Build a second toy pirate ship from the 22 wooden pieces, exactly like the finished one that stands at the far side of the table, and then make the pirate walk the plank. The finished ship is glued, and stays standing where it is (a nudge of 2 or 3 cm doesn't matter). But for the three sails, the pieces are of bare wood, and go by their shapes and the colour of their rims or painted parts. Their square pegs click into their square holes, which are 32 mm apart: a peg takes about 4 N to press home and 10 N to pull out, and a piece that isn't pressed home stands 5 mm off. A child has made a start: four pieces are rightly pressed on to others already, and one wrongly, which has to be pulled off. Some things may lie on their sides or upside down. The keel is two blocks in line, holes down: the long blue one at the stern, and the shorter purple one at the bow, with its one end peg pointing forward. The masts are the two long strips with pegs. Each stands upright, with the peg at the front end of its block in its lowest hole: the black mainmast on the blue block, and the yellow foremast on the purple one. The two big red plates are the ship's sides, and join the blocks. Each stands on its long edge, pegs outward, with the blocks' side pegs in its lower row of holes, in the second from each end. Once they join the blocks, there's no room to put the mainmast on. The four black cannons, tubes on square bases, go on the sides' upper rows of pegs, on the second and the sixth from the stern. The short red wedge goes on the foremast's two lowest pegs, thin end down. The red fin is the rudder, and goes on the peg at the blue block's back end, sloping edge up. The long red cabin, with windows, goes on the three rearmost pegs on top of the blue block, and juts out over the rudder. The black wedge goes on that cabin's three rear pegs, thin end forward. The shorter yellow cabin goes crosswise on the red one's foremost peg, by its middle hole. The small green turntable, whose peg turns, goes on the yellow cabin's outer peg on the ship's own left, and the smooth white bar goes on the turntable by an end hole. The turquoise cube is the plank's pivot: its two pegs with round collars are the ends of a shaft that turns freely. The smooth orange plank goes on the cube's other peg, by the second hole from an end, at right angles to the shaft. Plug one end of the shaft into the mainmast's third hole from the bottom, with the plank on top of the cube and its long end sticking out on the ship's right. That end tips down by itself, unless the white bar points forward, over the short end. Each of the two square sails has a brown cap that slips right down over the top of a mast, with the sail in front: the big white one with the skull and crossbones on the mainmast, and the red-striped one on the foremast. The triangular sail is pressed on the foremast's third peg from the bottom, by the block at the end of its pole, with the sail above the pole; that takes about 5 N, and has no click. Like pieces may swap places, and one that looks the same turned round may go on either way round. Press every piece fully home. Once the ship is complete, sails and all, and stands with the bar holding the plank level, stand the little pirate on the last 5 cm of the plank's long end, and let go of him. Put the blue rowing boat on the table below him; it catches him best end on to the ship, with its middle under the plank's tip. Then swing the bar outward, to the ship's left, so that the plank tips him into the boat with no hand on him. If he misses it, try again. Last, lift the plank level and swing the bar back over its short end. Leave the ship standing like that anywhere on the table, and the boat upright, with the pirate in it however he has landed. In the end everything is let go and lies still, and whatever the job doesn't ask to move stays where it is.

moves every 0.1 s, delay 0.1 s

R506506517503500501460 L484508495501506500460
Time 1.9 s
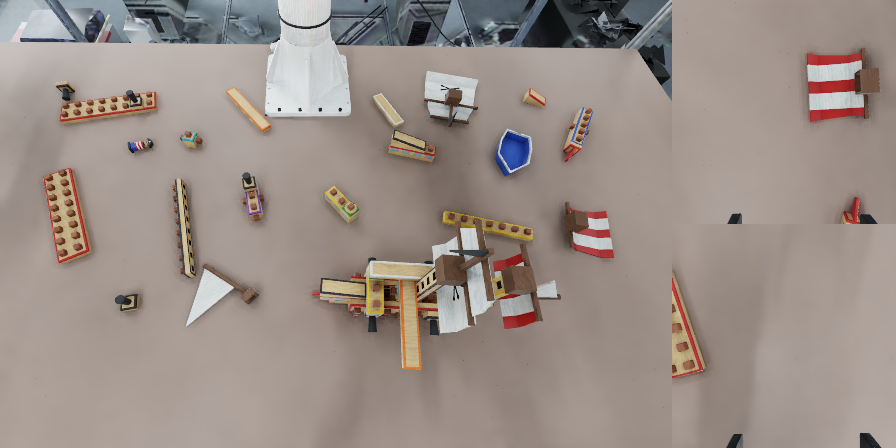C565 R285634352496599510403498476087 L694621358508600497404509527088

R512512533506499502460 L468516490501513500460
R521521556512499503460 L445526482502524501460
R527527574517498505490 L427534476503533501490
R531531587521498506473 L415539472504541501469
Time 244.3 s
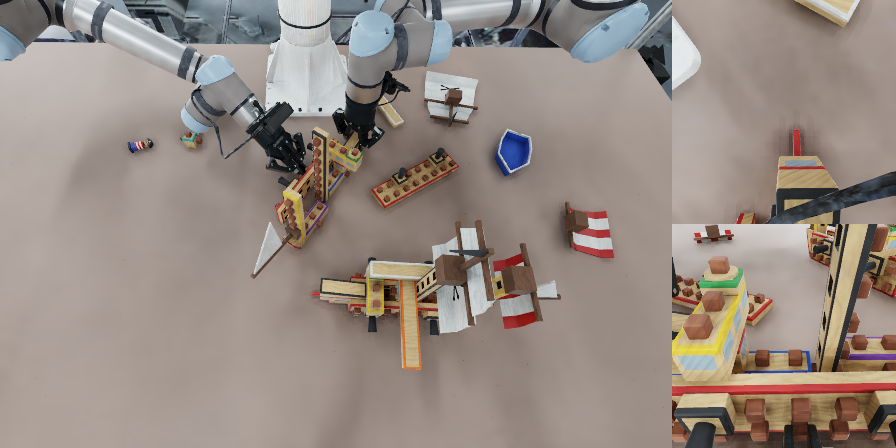C565 R489676366565563458447499415014 L519671385500600498584499446032

hold
hold
hold
hold
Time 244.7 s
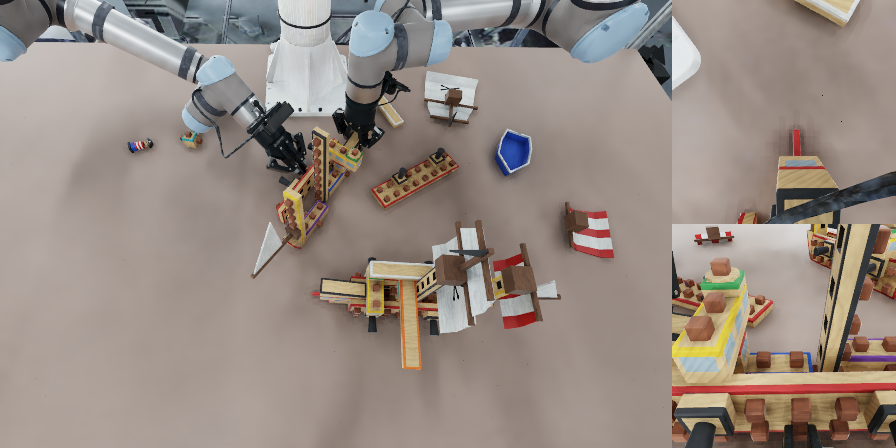C565 R489676365566563458447499415014 L519671385500600498584499446032

hold
hold
hold
hold
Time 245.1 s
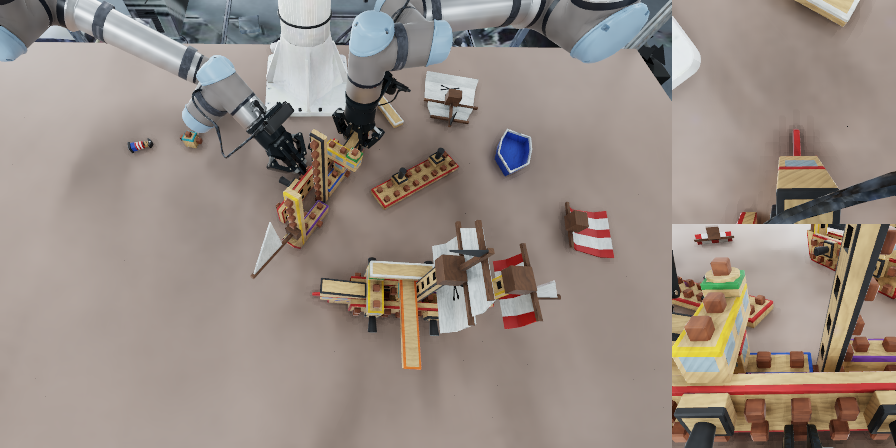C565 R489676366566563458447499415014 L519671385500600498584499446032

hold
R501500500
R502500499
R503500498
R504500498
R504500497
R503500497
R503500497
R503501497
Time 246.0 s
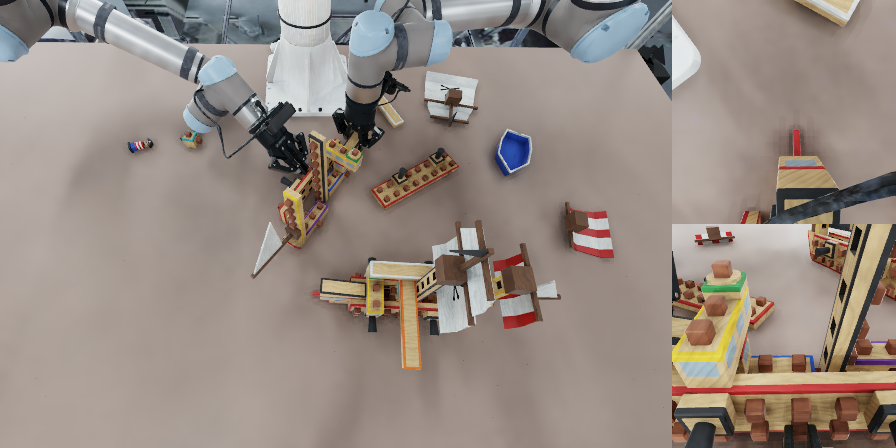C565 R490676365566563458447499415014 L519671385500600498584499446032

R503501497
R503501497
R503500498
R502500498
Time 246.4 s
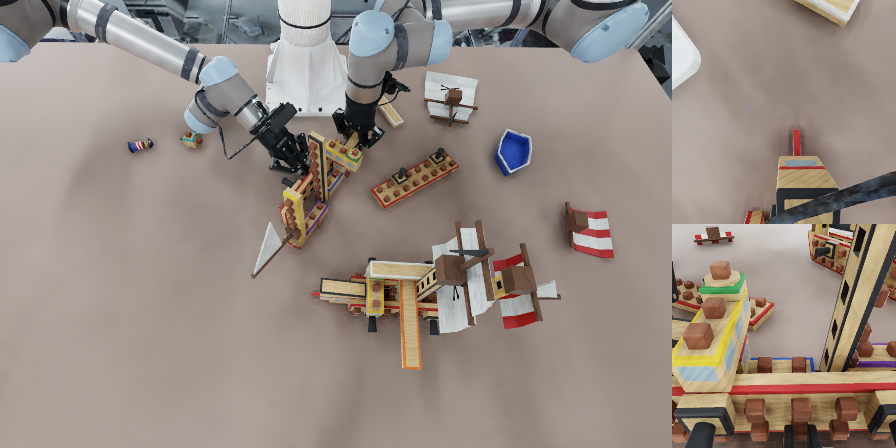C565 R491676365566563458447499415014 L519671385500600498584499446032

R502500498
R502500498
R501500498
R501500498
R501501498
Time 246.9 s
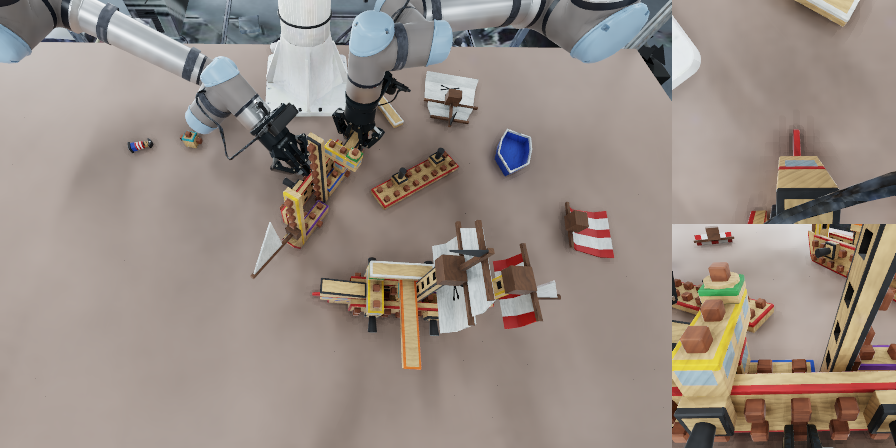C565 R492676364566563458447499415014 L519671385500600498584499446032

R502501498
R502500499
R502500499
R502500499
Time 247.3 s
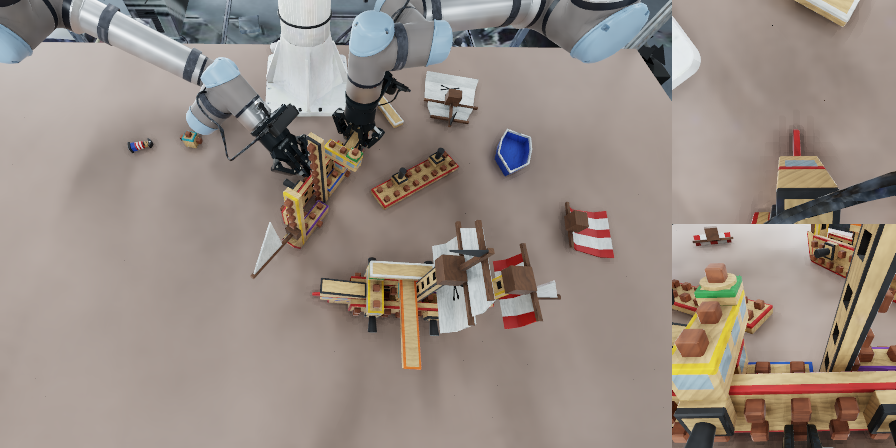C565 R492676364565563458446499416014 L519671385500600498584499446032

R502500499
hold
hold
hold
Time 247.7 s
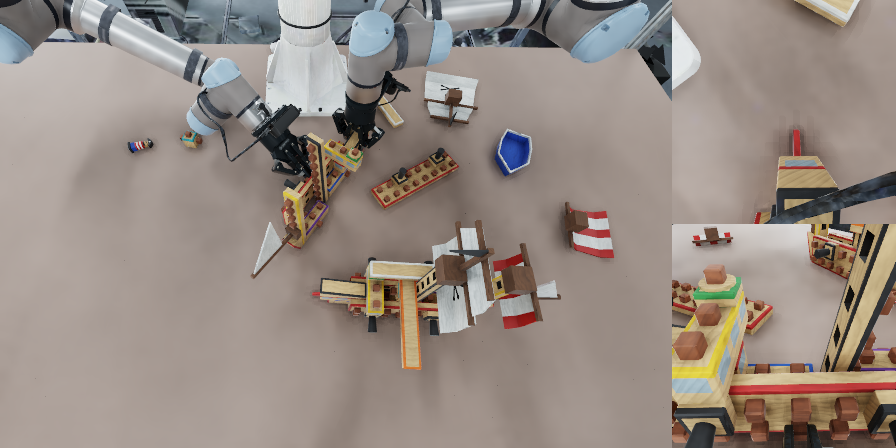C565 R493676363565563458446499416014 L519671385500600498584499446032

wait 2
R500500501501500500514
R500500501501500500509
R500500501501500500509
R500500501500501500509
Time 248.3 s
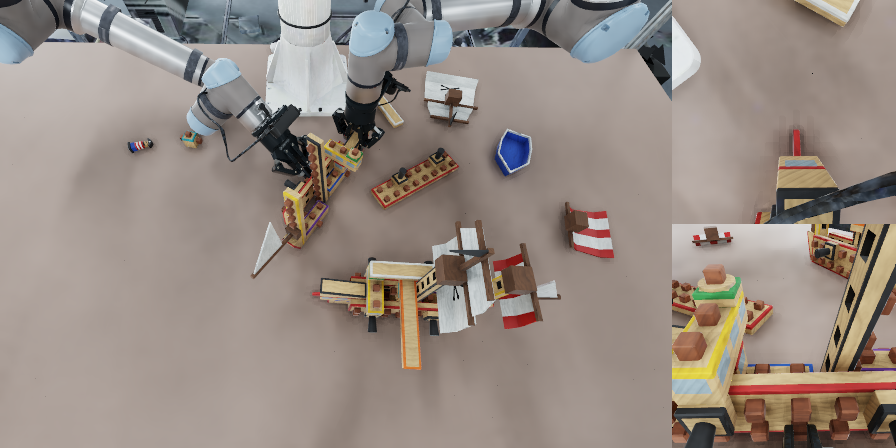C565 R493676363566563458447500415019 L519671385500600498584499446032

hold
hold
hold
hold
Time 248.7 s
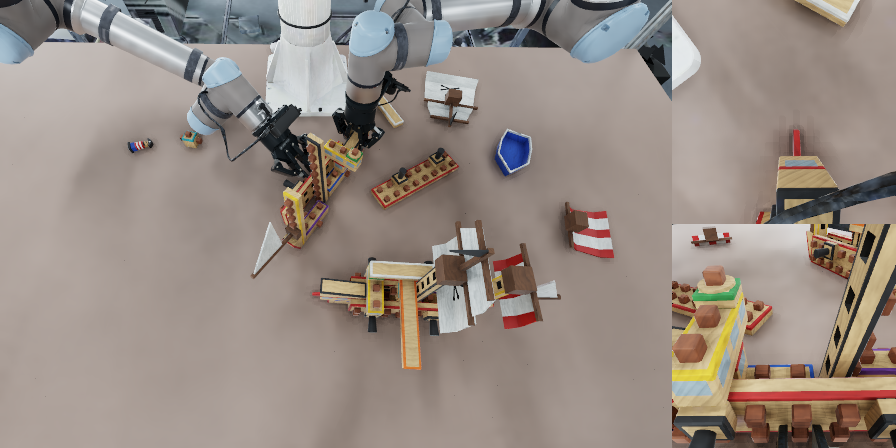C565 R493676363565563458446500416022 L519671385500600498584499446032

hold
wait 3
R492493504
R485486509
R484470508501499500500
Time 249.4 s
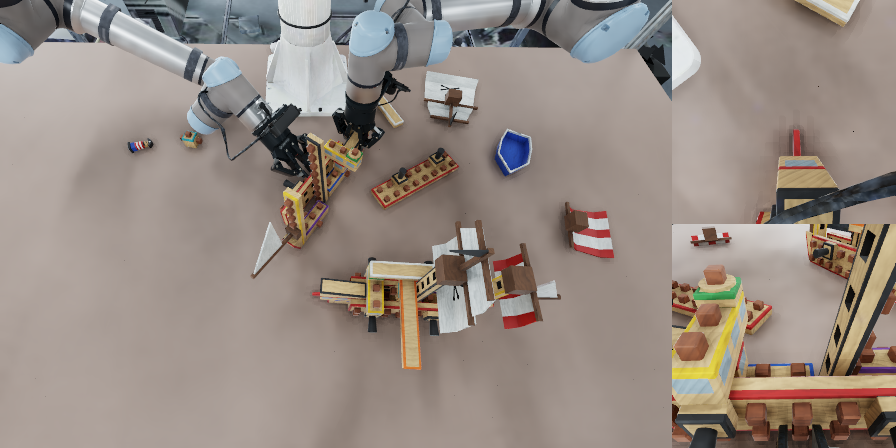C565 R492675364565563458446499416022 L519671385500600498584499446032

R486456505
R494448490502499502500
R501443475502499502500
R504453465
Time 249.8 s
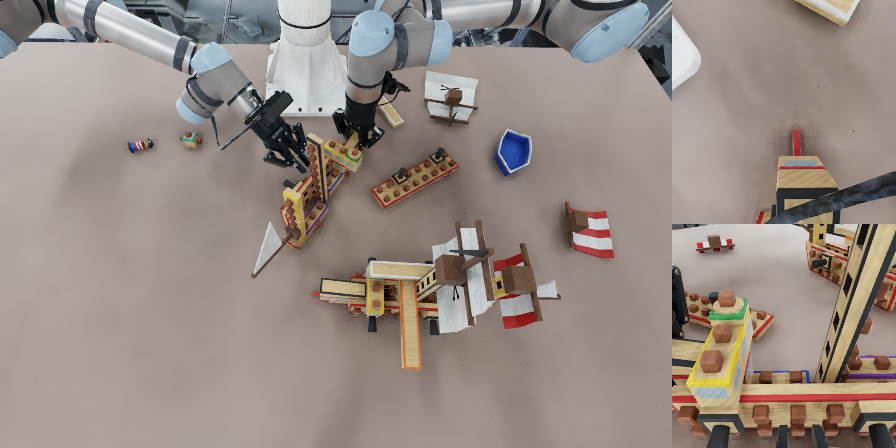C565 R489665364565564459446500416022 L519671385500600498584499446032

R505463460
R504476468
R504485478
R503492487
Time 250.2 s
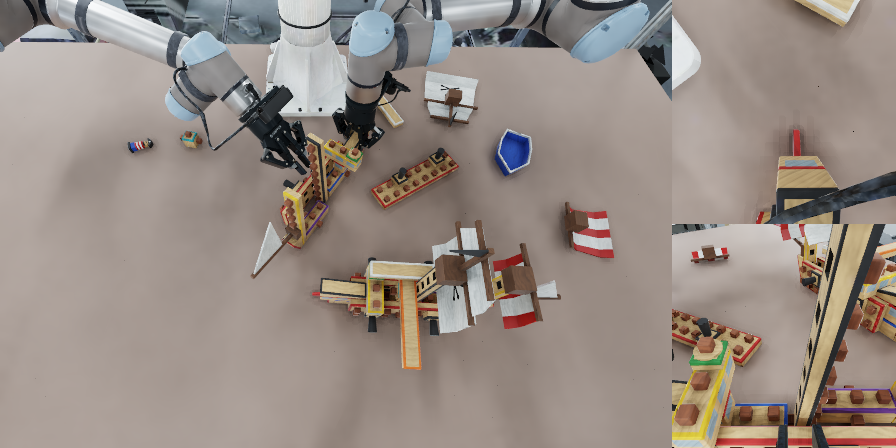C565 R490657356564565460447500415022 L519671385500600498584499446032

R502495493
R501497497
hold
hold
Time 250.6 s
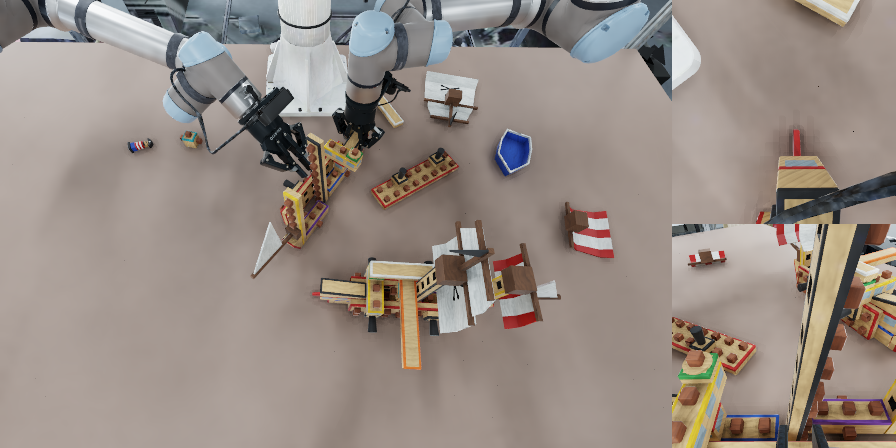C565 R490656354564565460447500415022 L519671385500600498584499446032

R500501502
R500501502
R500502502
R500502502500500501529
R500501502500500501529
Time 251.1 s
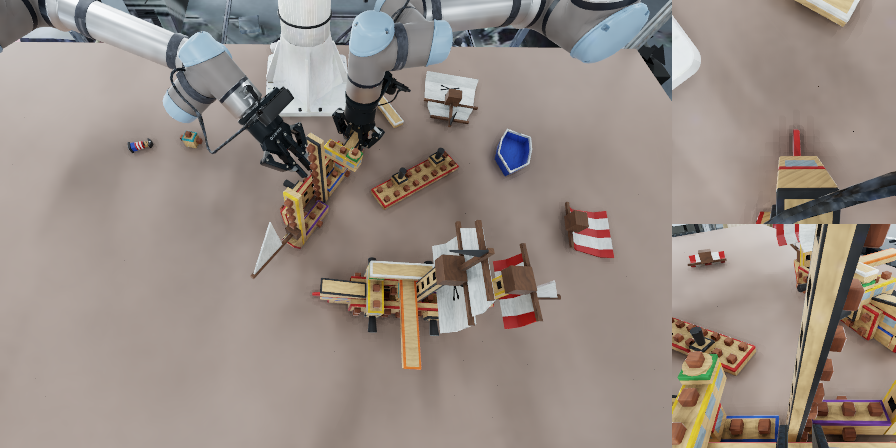C565 R491655354564565460447500415022 L519671385500600498584499446032

R499501501500500501529
R499501500500500500528
R499500500500500500515
hold
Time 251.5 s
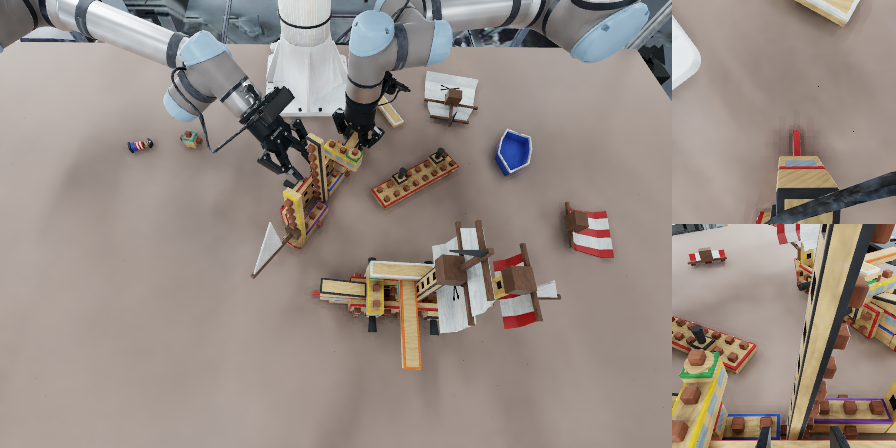C565 R490656354564565460447500415050 L519671385500600498584499446032

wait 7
R508508494
R516517490
R521522486
R524525485
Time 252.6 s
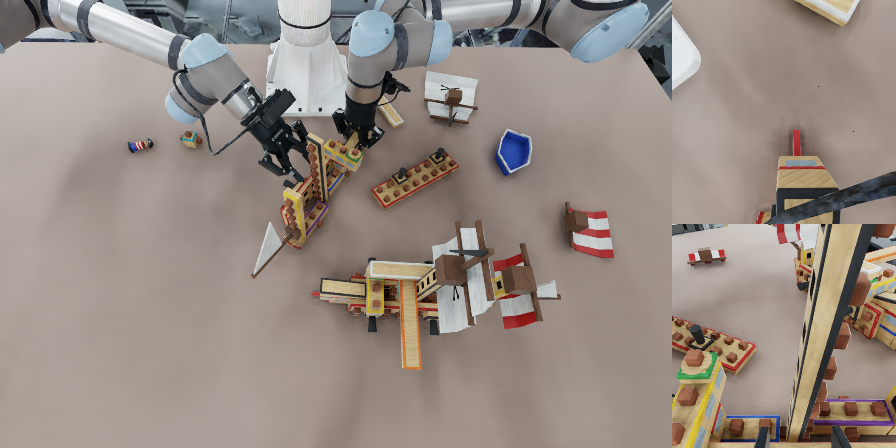C565 R492658353564565460447500415051 L519671385500600498584499446032

R523524485
R521522486
R518518489
R514515491
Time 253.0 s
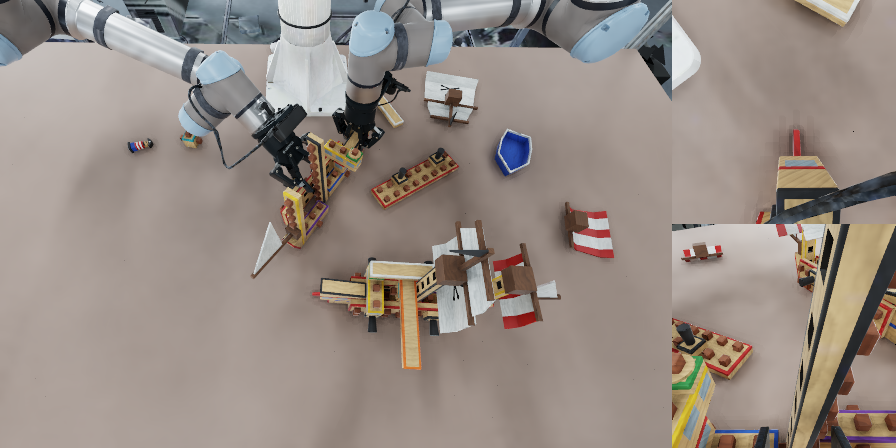C565 R498663350564565460447500415051 L519671385500600498584499446032

R510510494
R506507496
R504504498
R502502498
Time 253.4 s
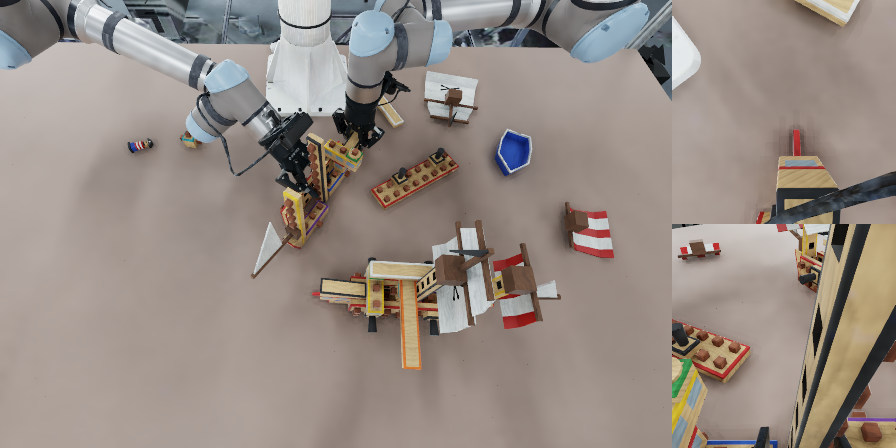C565 R500666348564565460447500415051 L519671385500600498584499446032

hold
hold
hold
R500501500500500501460
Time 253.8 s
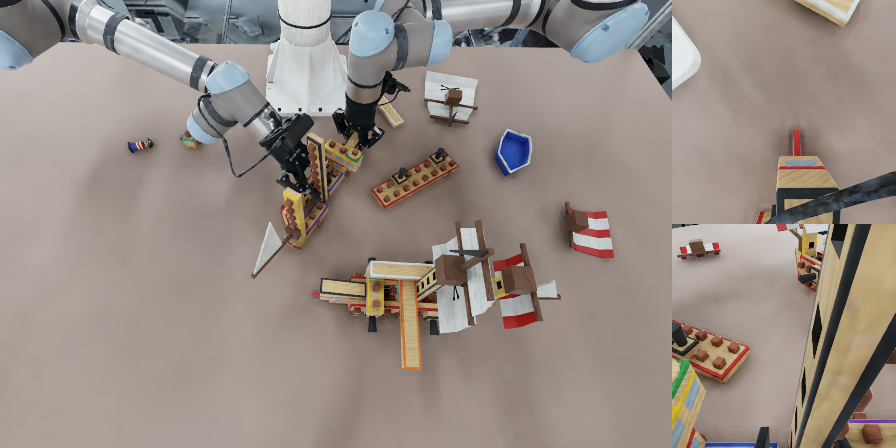C565 R500666348564565460447500415051 L519671385500600498584499446032

R500500500500500500460
R500500500500500500460
hold
R500500501500500500462
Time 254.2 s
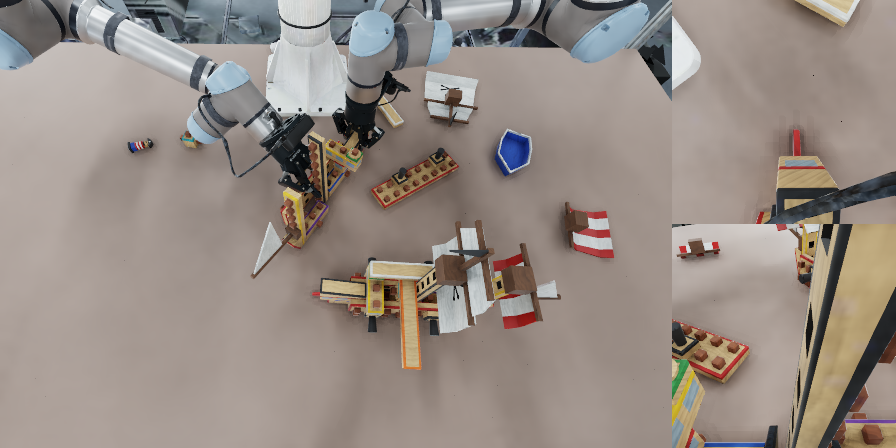C565 R500666348564565460447500415028 L519671385500600498584499446032

R500500501500500500472
R500500501500500500472
R500500500500500500472
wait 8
R500500501
R501500502
R501500502
R501500502
R501500502
R501500503
R502500503
R502500503
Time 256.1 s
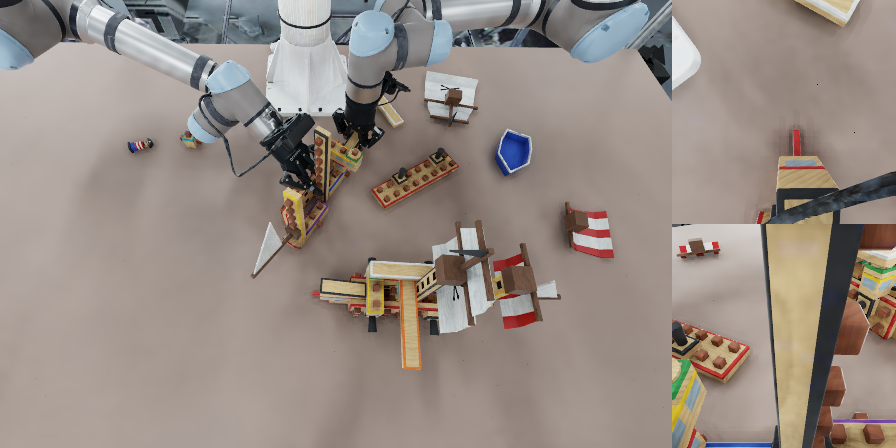C565 R500666348564565459447500415028 L519671385500600498584499446032

R502500503
R502500502
R502500502
R502500502
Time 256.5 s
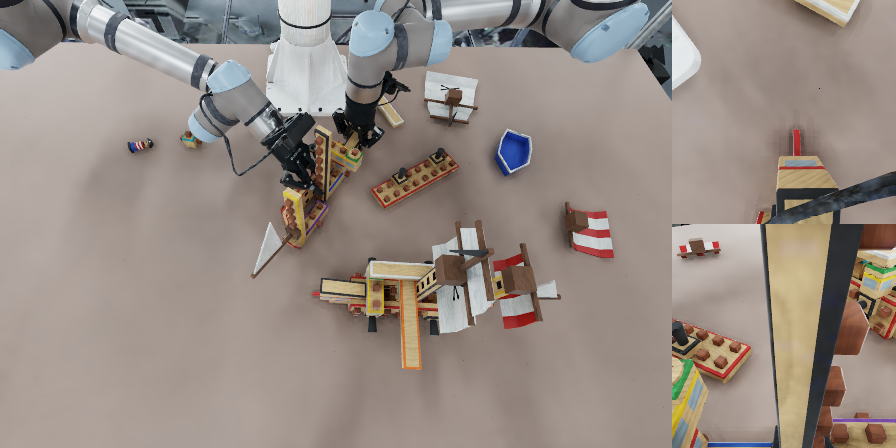C565 R501666349564565459446500416028 L519671385500600498584499446032

R502500503
R502500503
R500500500
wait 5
R500500500
R501500501
hold
hold
hold
R501500502
R501500502
R501500502
R502500502
R502500502
R502500503
R502500503
R500500500
hold
hold
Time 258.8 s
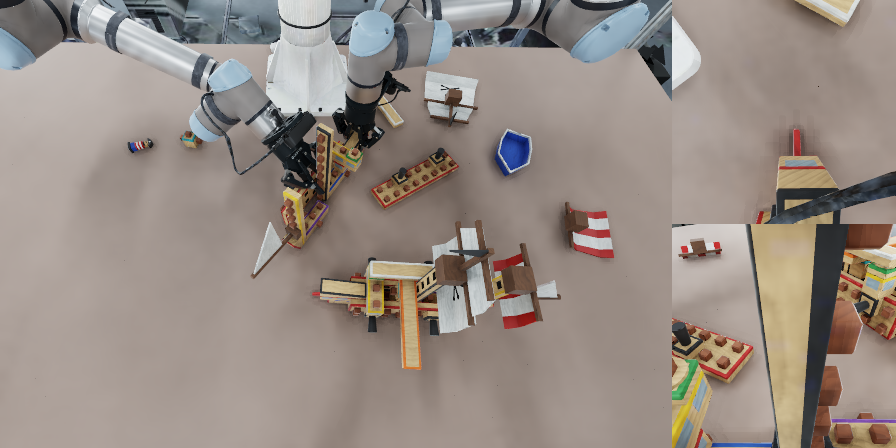C565 R501666349564565459447500415028 L519671385500600498584499446032

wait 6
R499500498
R499500498
R499500498
R499500498
R498500497
R498500498
R498500498
R499500498
R499500498
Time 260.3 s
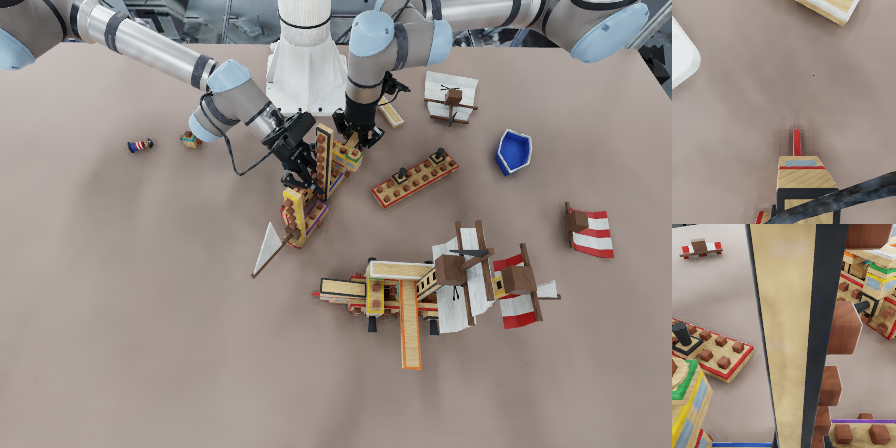C565 R501666349564565460447500415028 L519671385500600498584499446032

R499500498
hold
hold
hold
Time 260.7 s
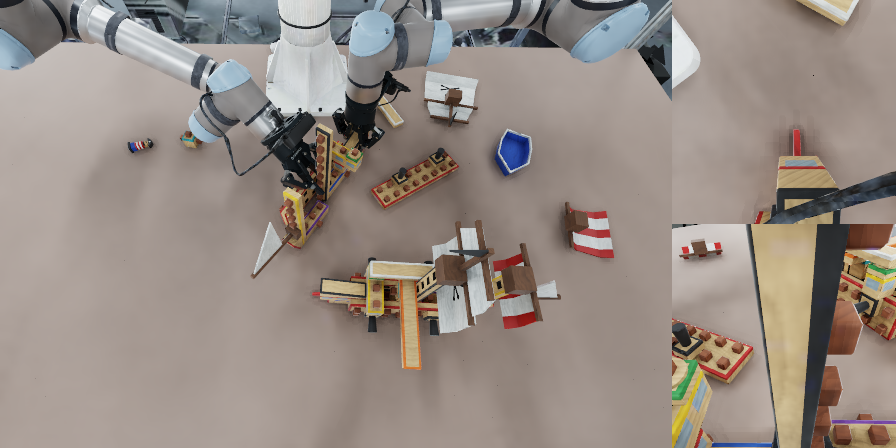C565 R501666349564565460447500415028 L519671384500600498584499446032

hold
hold
R499501499499501500514 L500500501500500500514
R499501499499501500512 L500500501500500500514
R499501499499501500512 L500500501500500500514
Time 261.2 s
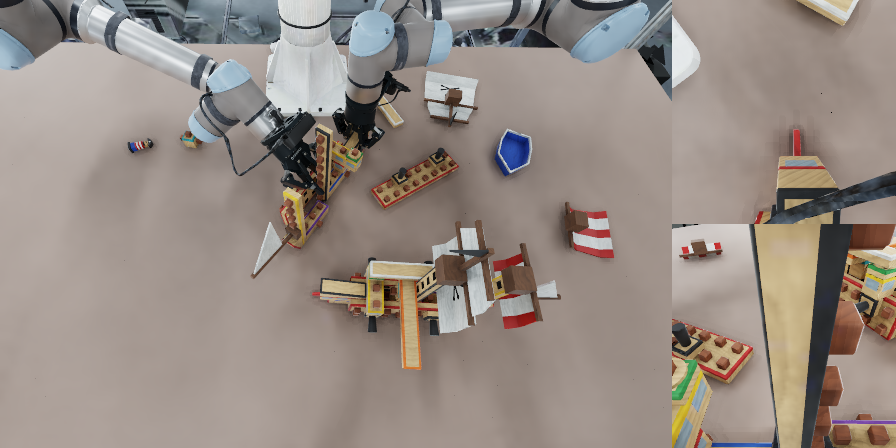C565 R501666349564565460447500415028 L519671384500600498584499446032

R499501500500500500512 L500500501500500500514
R500501501500500500508 L500500501500500500514
R500501502
R500501502
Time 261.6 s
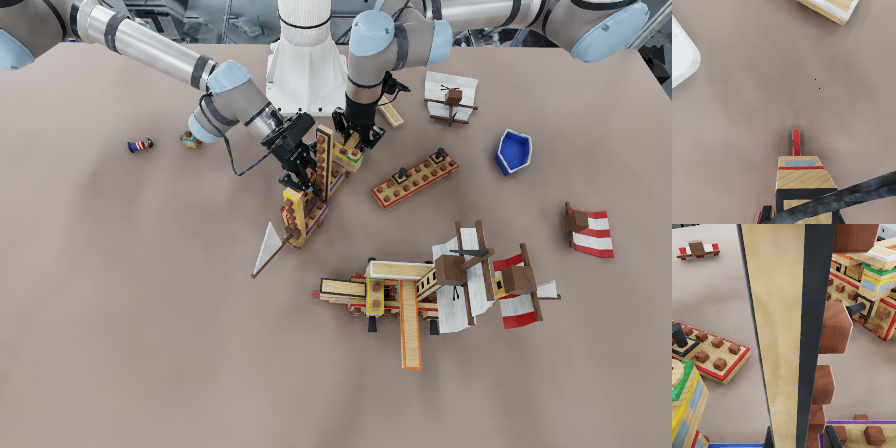C565 R501666348564565459446500416039 L519671385500600498584499446046

hold
hold
hold
hold
hold
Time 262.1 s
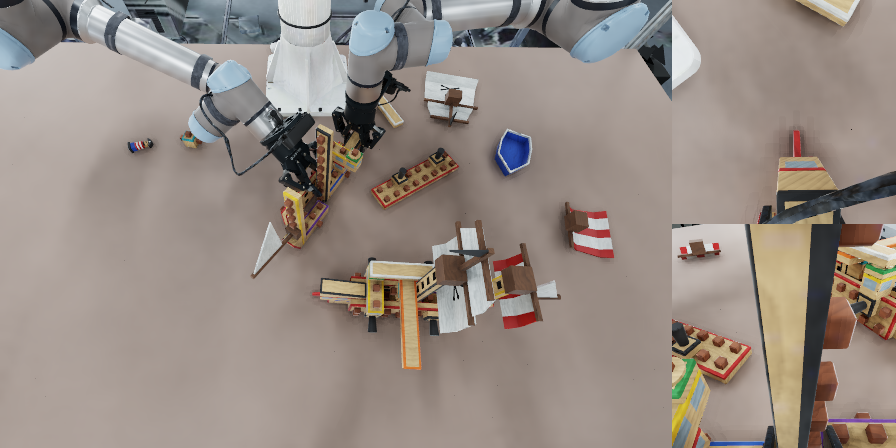C565 R500666349564565459446500416039 L519670385500600498584499446046

R492492505 L500485500
R485484509 L500470500
R477475514 L500453500
R472469518 L500440500
R468478531 L499424495
R466488543499499499500 L498411491
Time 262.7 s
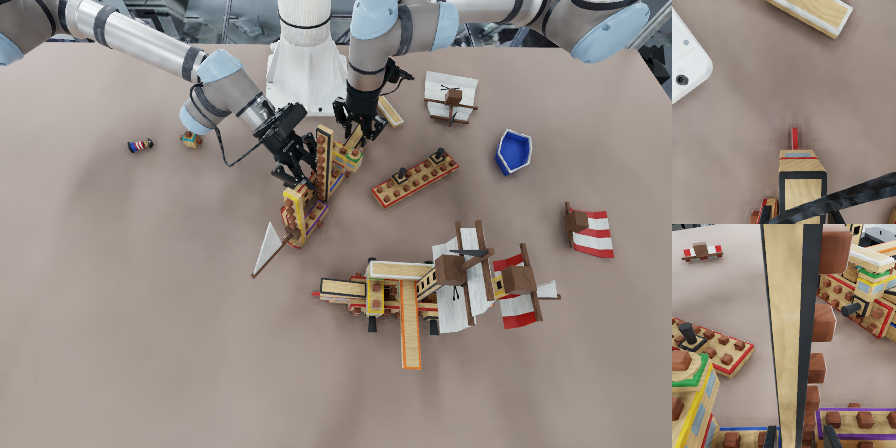C565 R495661353564565459446500416039 L519659385500600498584499446046

R466509549 L495402481
R466528551498499497500 L491397473
R471536542498499498500 L485400460
R475540532 L480404450
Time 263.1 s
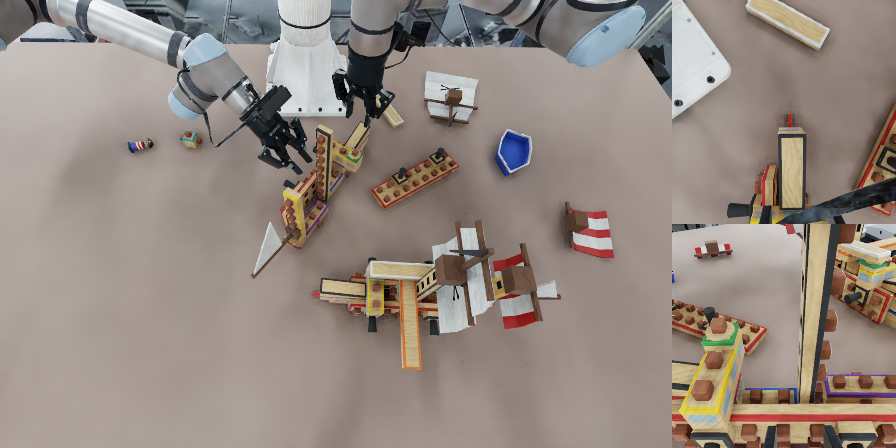C565 R488662363565564459447500415039 L518639381500600498584499446046

R482532520 L472415437
R488521512 L466424427
R493512506 L459440418
R497506503 L453453412501500500500
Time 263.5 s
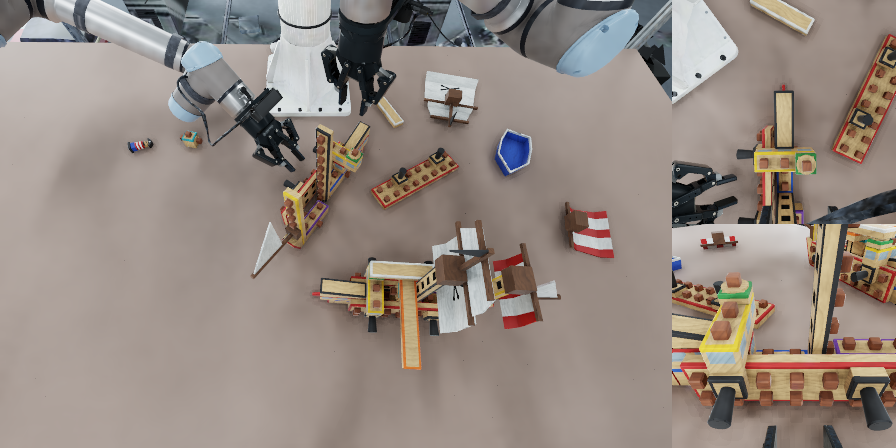C565 R483671369566563459447499415039 L510616365500600498584499446046

R498503501 L448468407
L445480405
L443494404501501500500
L442504405
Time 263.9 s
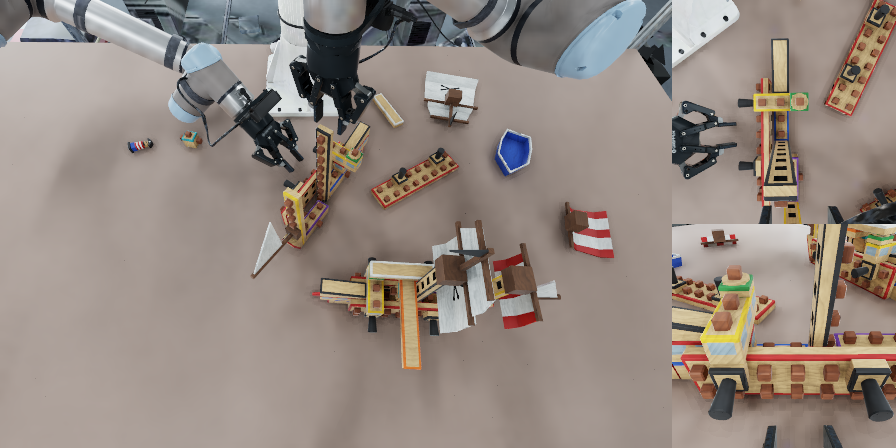C565 R482671370566563458447499415039 L498610343500600499584499446046

L448510416
L455514428
L468511450
L480507468
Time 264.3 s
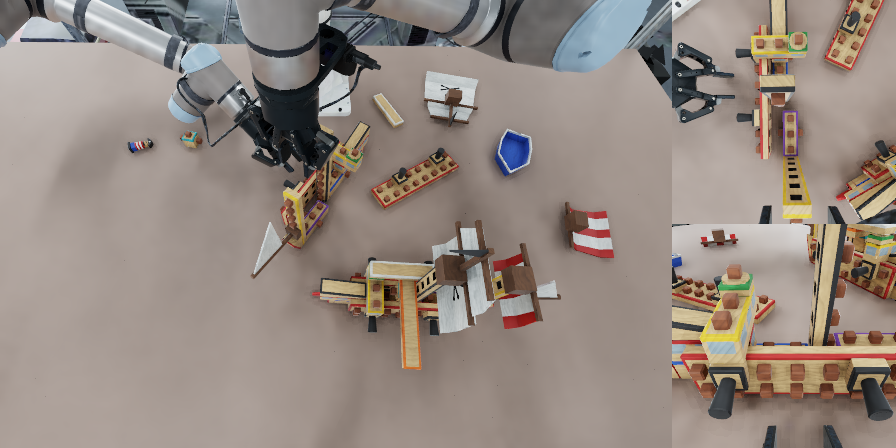C565 R482672370566563458447499415039 L486613323500600499584499446046

L489503482
L494501490
L497499495
hold
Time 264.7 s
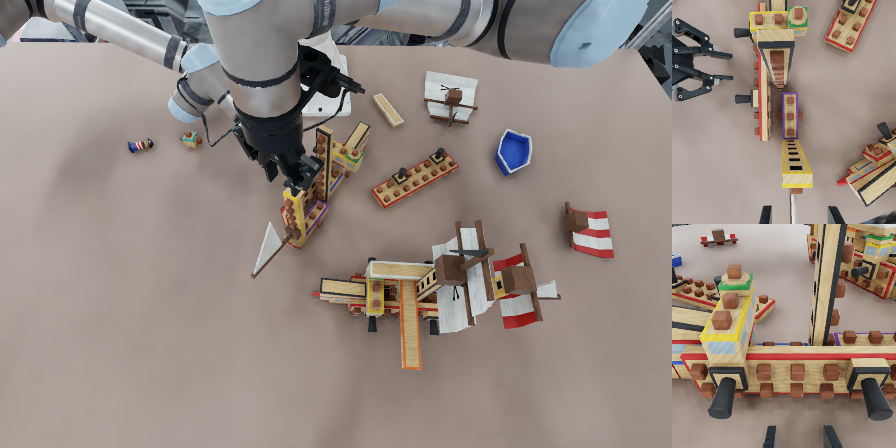C565 R482672370566563458447499415039 L483614319500600499584499446046

L501498502
L502499503
L502499503
L503500503
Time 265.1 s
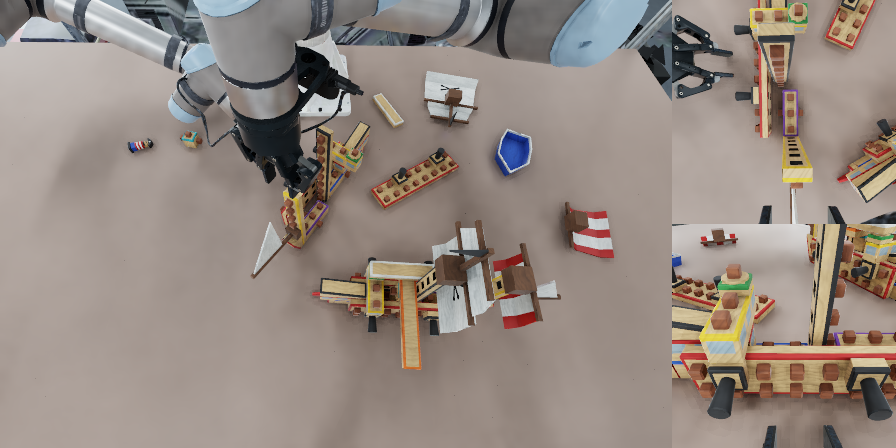C565 R482672370566563458447499415039 L482613318500600499584500445046

L503501502
L502502502
L501502501
hold
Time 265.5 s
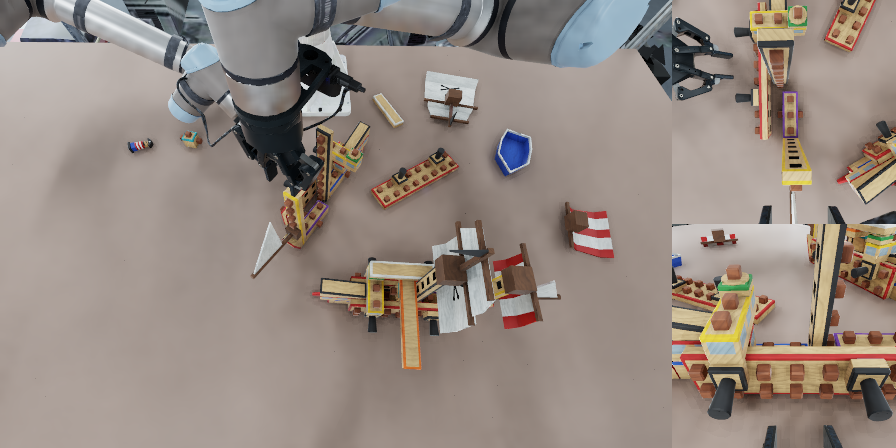C565 R482671370566563458447499415039 L483613319500600499584500445046

hold
hold
hold
hold
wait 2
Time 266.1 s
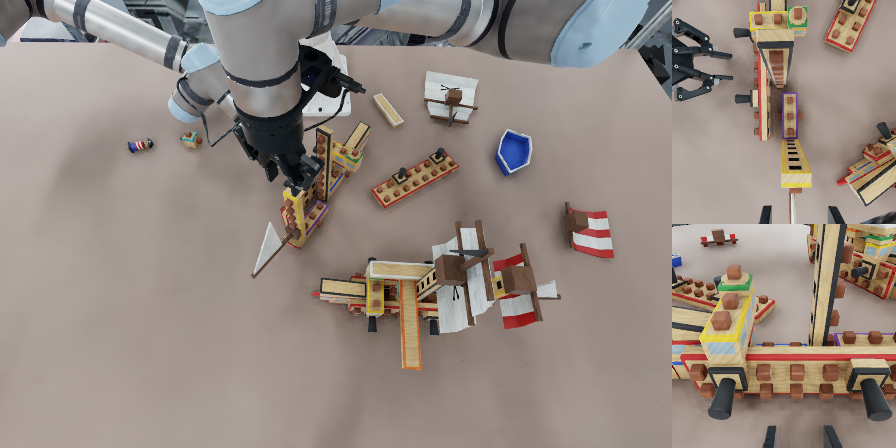C565 R482671370566563458447499415039 L483614319500600499584499446046

hold
hold
R511502493500501499482 L502512504
R522503486500502498482 L504526508
R528509482500502498482 L506536509
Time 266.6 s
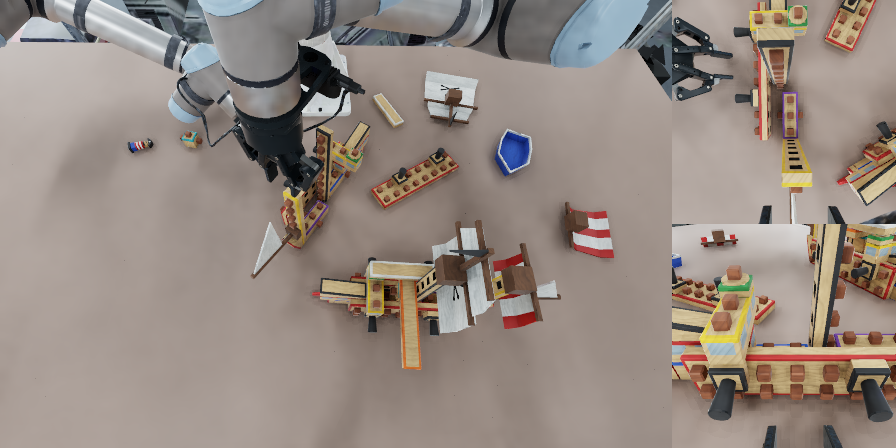C565 R483672369566563458447499415039 L483615319500600499584500445046

R531514480 L507543510
R526515483500501499495 L506542507
R521515486 L505540505
R514511491 L504534503
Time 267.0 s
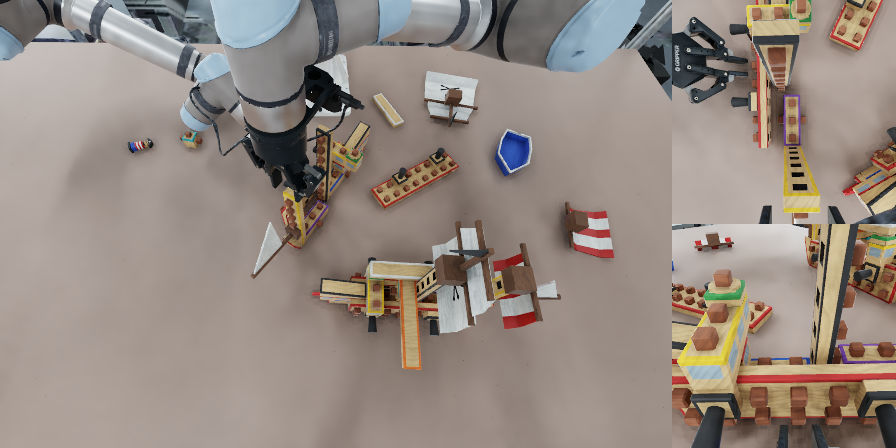C565 R489674365566562457446500416021 L484623321500600499584500445046

R508507494 L503527502
R505504497 L503519501
R502502498 L502512501
L502508500
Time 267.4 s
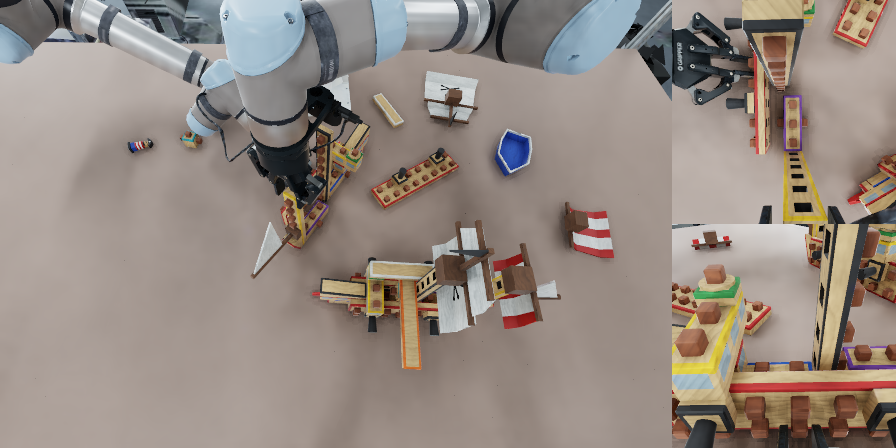C565 R492676363566562457446500416021 L484630322500600499584500445046

L502505500
L502503500
L502503500
L502502500
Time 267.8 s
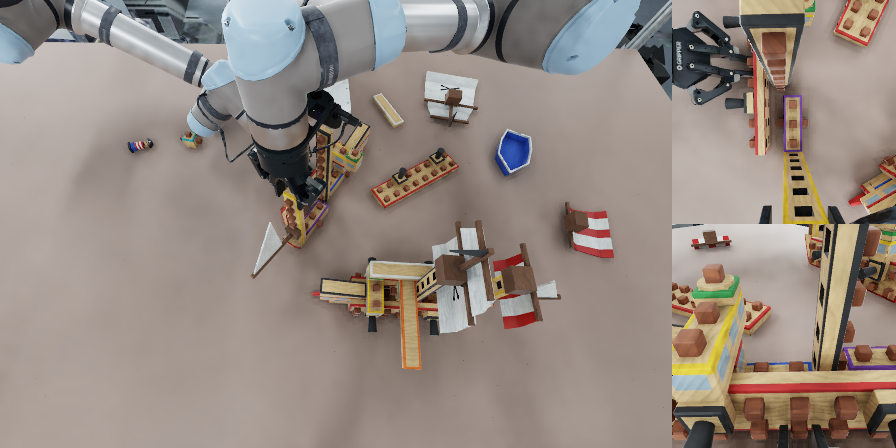C565 R492676363566562457446500416021 L484631322500600499584500445046

L502501500
hold
hold
hold
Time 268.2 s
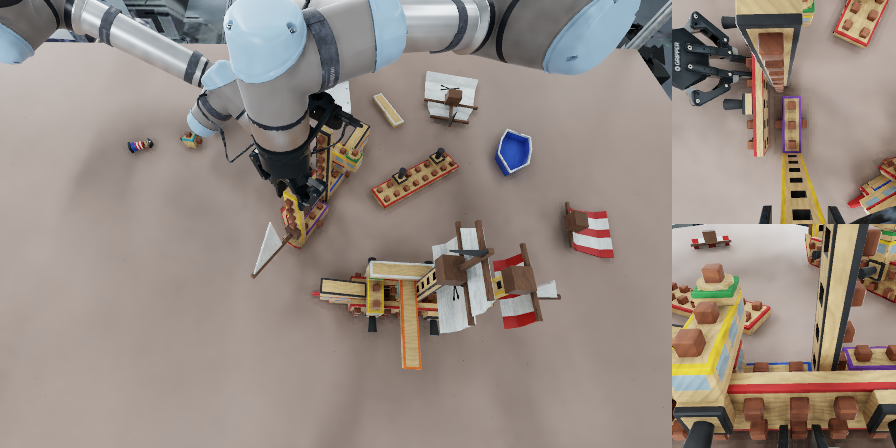C565 R492676363566562457446500416021 L485631322500600499584499445046

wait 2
R500500501500500500478 L500499500501500500460
R500500501500500500478 L500499500501500500460
R500500501500500500478 L500499500501500500460
L500498499
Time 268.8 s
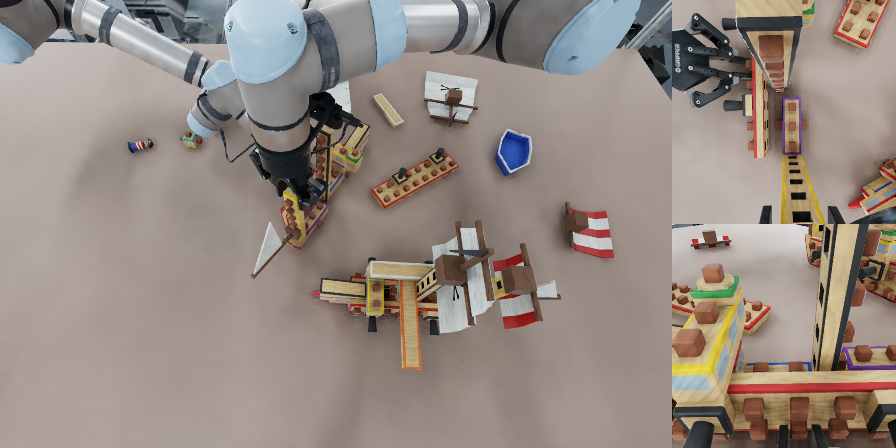C565 R492676363566562457446500416017 L485631322500600500584500445041

R501500500500500500486 L496498503500500500464
R501500500500500500486 L493499507499499501468
R501500500501500500486 L493500507499499501468
L494500507499500501468
